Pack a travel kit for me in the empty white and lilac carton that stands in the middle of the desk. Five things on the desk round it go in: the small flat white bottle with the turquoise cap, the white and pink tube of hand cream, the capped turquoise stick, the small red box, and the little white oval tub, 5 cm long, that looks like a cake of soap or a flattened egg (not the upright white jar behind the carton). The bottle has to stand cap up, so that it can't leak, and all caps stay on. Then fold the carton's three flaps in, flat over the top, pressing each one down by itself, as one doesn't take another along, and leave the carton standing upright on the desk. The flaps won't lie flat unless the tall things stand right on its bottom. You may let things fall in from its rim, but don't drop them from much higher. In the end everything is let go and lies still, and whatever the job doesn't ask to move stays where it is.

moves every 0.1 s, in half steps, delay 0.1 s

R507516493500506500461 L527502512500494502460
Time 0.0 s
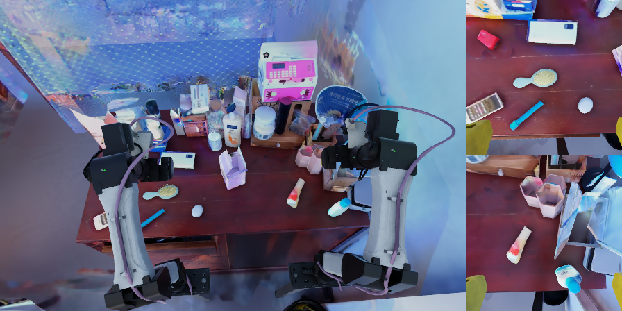C559 R581670349499588547600499504094 L439669341498588548600501503094

R515530485502512500461 L554506527500488502460
R513530485502512500479 L552506526500488502463
R519522484506516499500 L547510534500480502483
R523520486510516499500 L545512538502474502491
R528530480508518499500 L556512545504476504500
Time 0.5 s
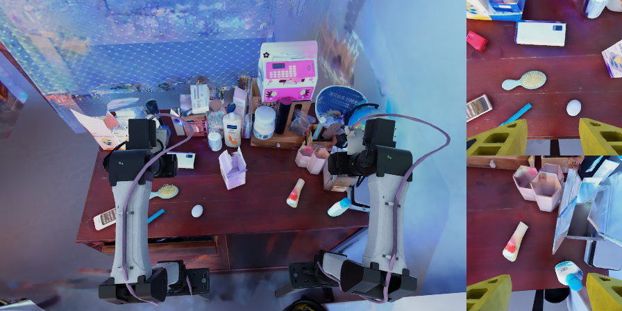C559 R582678346501589546600500499056 L451671345495589546600503505039

R528534478508518499500 L564512548506474503500
R528532482508518499500 L558512549506472504500
R527532484508518499500 L558510549508472503500
R527532484508518499500 L558506549510472503500
R527534484508518499500 L560508547510472503500
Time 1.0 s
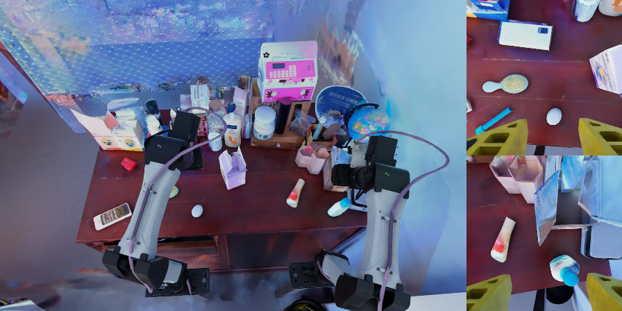C559 R587687340506588547599499488056 L466677353490590543599506512039

R525534484508518499500 L560508547510472503500
R525536486508518499500 L562514547510472503500
R523538488508518499500 L560518545510474503500
R523538488508518499500 L559518543508474505500
R523536490508518499500 L557522541508476505500
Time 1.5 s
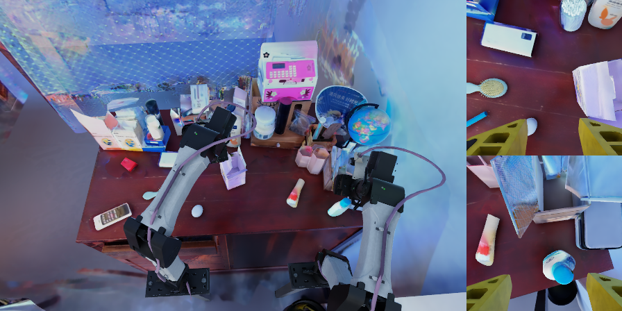C559 R592697336512587547597500477056 L483683362482589543597508524039

R521530494508516499500 L549522534508478505500
R518526498508514499500 L538524525506480504500
R516520499508512499500 L528518520506482504500
R512514499506510499500 L521508518506484504500
R510510499506512499500 L513508513506486504500
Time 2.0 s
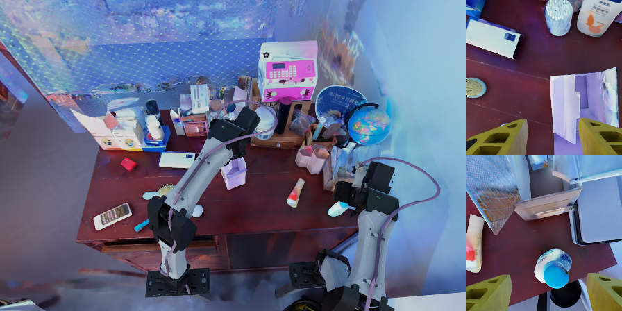C559 R594703334514587548596500471056 L491688367478588542595508531039

R508508501506512499500 L507510509504488504500
R508510499504512498500 L504512504501488506500
R506508499504510498500 L503512506501490506500
R506506499504510498500 L505512506501492506500
R506506499504510498500 L506510504501492506500
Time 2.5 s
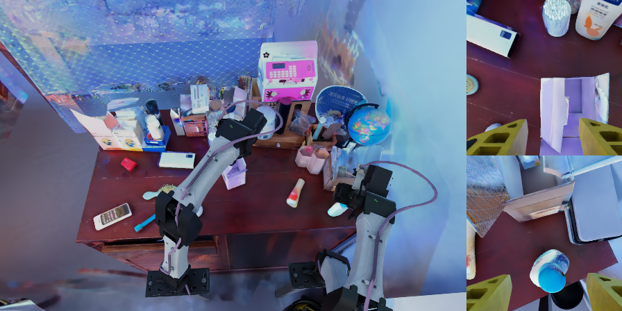C559 R595706334517586548594500466056 L494691368476588541593509536039

R506506501504510498500 L506508504501492506500
R504504500504506498500 L504504504501492506500
L498502504501494506500
L494498501501496506500
L492496499501496506500
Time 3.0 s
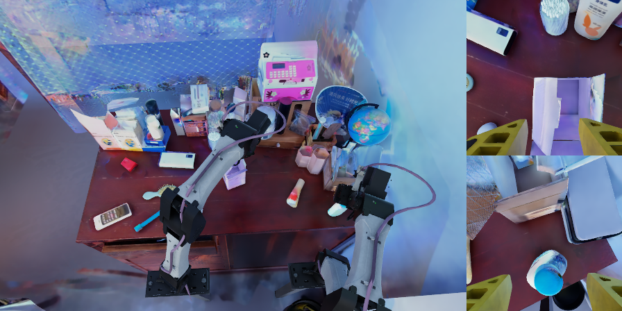C559 R596707334519586548593500463056 L495693368475588541592508539039

L492496499501498506500
L492496499501498506500
L494498499
L496498500
hold
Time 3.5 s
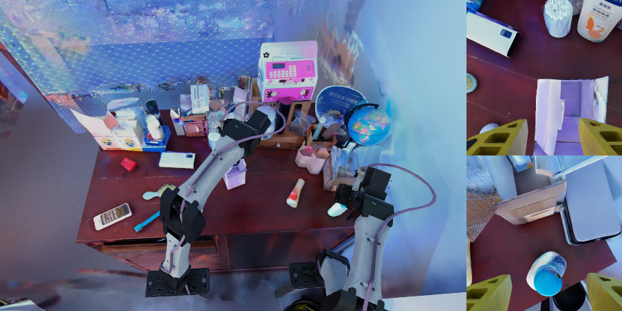C559 R596707334520585549593500462056 L495692368473587542591510540039

hold
hold
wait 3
R500508500 L502524500
R500516498 L502548498
R498522498 L502570496
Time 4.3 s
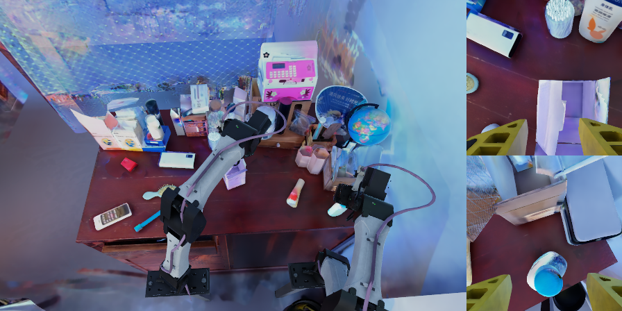C559 R596708333520585549593500462056 L494696368471587540591512539039

R500522500 L502566498
R502512502 L504530504509502493500
R502512504 L494494503513500491500
R502512504 L480472498513500489500
R502512502 L480466496511500491500
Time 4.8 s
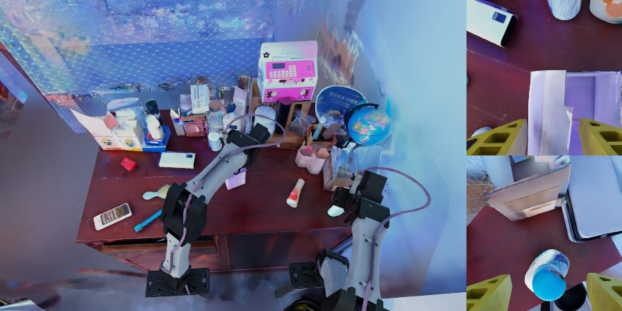C559 R595712333520585548593500462056 L494707367469587538591515539039

R502512502 L477466492509502493500
R502510502 L474472494506502495500
R502510502 L469478491
R502506502 L474478494
R502504502 L476480494
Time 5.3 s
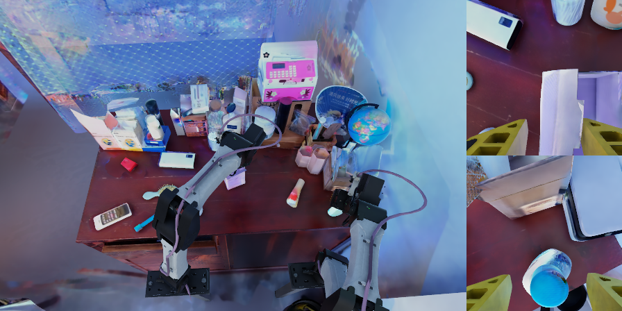C559 R595715333520585548593500462056 L491704366471587541591513539039

R502506502 L476482494
R502510500 L475482492
R502510500 L473480492
R502506500 L477482492
L481484492
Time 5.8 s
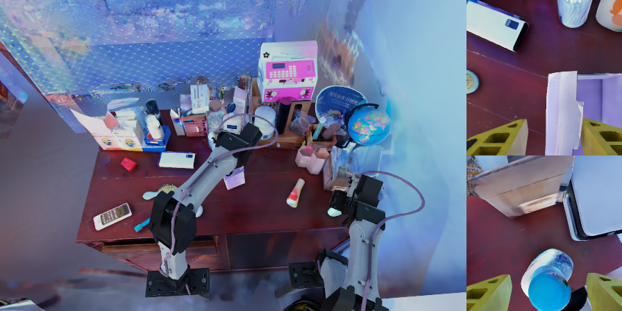C559 R595717333520585548593500462056 L488703365471586541591513539039

L486486495
L488488495
L490488495
L490488495
L492488497
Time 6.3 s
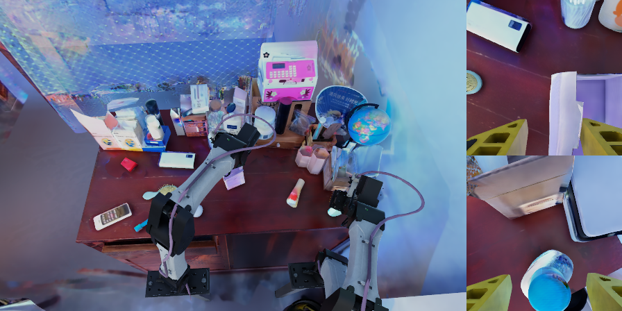C559 R595717333520585549593500462056 L487702365471586541591512539039

L498492498
hold
L502504498
L500504498
hold
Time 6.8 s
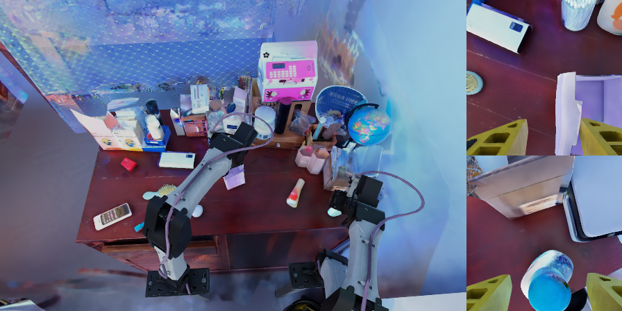C559 R595717333520585549593500463056 L486701364473586542592510538039

hold
hold
hold
R500500500500502500460
R500500500500502500460
R500500500500502500463
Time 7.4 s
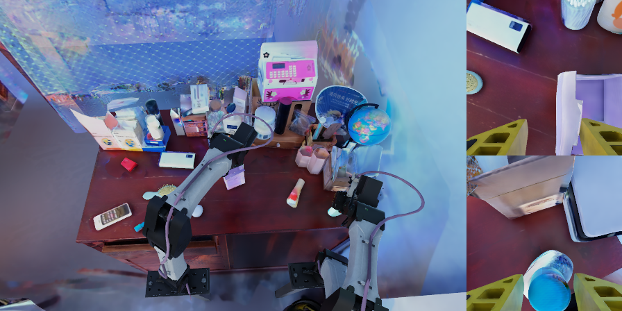C559 R595717333520585549593500463027 L486701364473587542592510538039

R500500500500502502473
R500500500500502502473
R500500500500502500473
R494472503500494500490 L504494502
R488444505500486500490 L508488503
R473420510500478500490 L508476503
R460404519502472500490 L510464503
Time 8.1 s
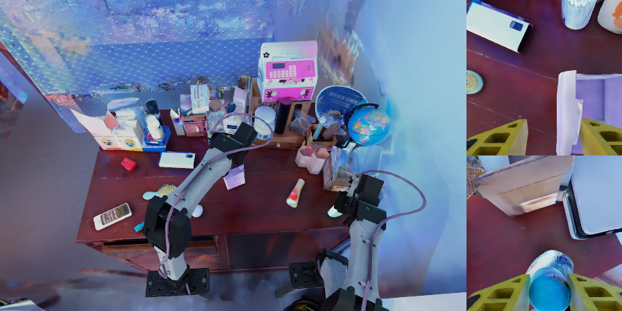C559 R595712333520585549593499464027 L486700364473587542592510538039

R450420518502470500490 L510466503
R439434515498468502490 L497474492492506503500
R433440512496470504490 L484482481486512505500
R439442513496472502490 L478486476484514505500
R438440517500476502490 L462486471482520504500
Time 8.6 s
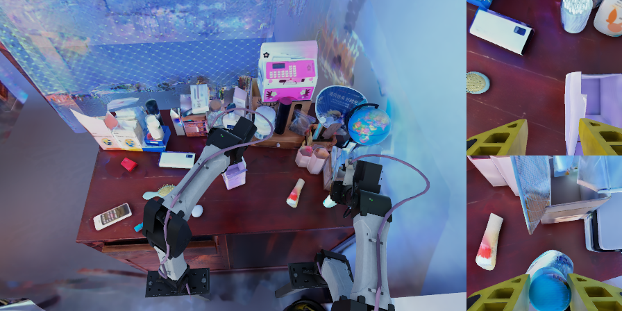C559 R583697338508585552599499486027 L484694363474588539593513534039

R434442517500476502490 L453484464480526502500
R438446517500478500490 L451488462480528502500
R438446519500480500490 L449504460476532504500
R436448521500480498490 L451518460472536504500
R440450519500482500490 L455524464474534504500
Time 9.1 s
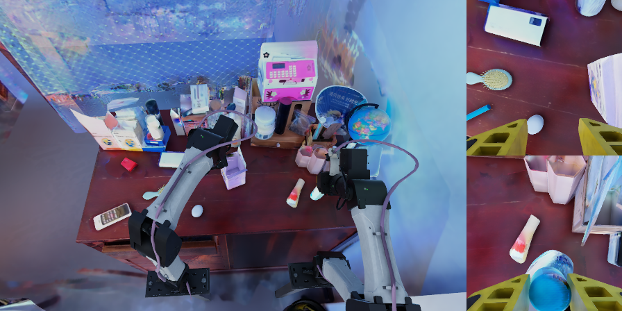C559 R570689342499585552600500503027 L473692357477592533596516521039

R438452521502482500490 L457526466474536504500
R436452523502482498490 L457526466474538502500
R438456523502480498490 L461524469476536502500
R436456525502480500490 L458528470476536502500
R436456527502480500490 L458530470476538502500
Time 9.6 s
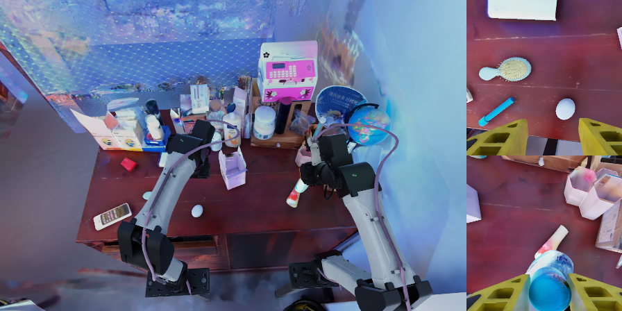C559 R555682347490586551598500520027 L461698349480596521598520499039

R436458525502480498490 L462530473478536500500
R432460526502480498490 L460532473478538500500
R430462526502478498490 L460534475478538500500
R434464524502480500490 L464532477478536500500
R429466528502478500490 L463534481480536500500
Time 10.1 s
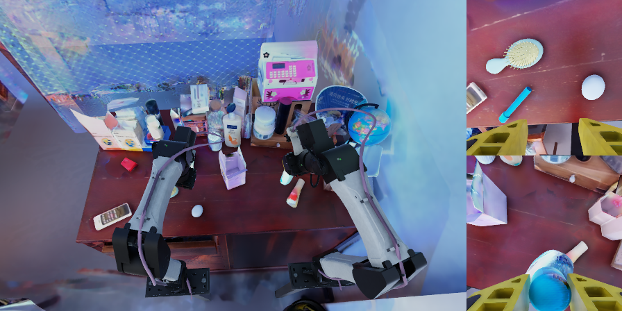C559 R541676352482586548594500534027 L451704343481598509595520478039

R425466528502476500490 L461536481478538498500
R428468526502476500490 L463538481480536498500
R424472526502474500490 L461538483480536498500
R422474525502472500490 L463542483480538498500
R424476524502472500490 L465542485480536498500
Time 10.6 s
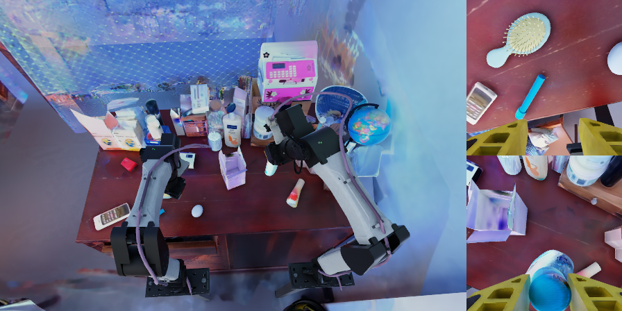C559 R528672358477586547589499545027 L442711338481598500590517461039

R419480527502470500490 L465546487478536500500
R419484527500470500490 L463552487476538500500
R424484526500470502490 L465554487476534500500
R426492524500470502490 L465558487476534502500
R434498518500472500490 L469552491478532502500
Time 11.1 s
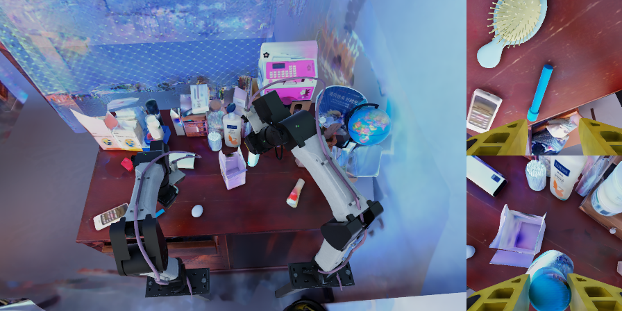C559 R513670366470585543582499558027 L435719334481598491581511443039

R438498517500474500490 L474548496480528502500
R445498513500476502490 L476544496482524502500
R457498508500480502490 L482536496486518501500
R465502505500480502490 L488532497486518501500
R470502503500480500490 L492530499486516501500
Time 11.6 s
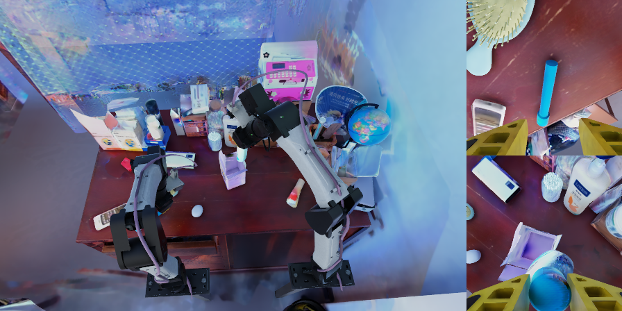C559 R505671370466585540575499566027 L431725333478597486573507432039

R470502503500480502490 L494530497484516501500
R472504504500482502490 L494530496484514501500
R472504502500482502490 L496528496484514503500
R474502504500482502490 L496526496484514503500
R474500504500482502490 L499526494484514501500
